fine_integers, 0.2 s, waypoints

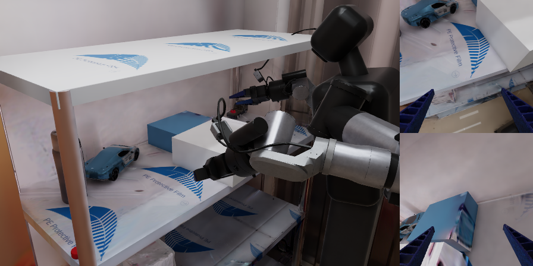R 520 -172 598, 92 31 -22, 17 -85 -50, 103. L 246 407 578, 75 -33 -58, -41 -91 -1, 103. Camera -204 1081 1027, 55 -75 -38, -81 -59 0
52048,-17180,59776,-21051,2267,-15300,10340,24570,40657,57846,25766,-5539,13367,10340

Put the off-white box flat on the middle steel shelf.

50798,-15675,59156,-20538,3372,-13753,10340,24570,40657,57846,25766,-5539,13367,10340
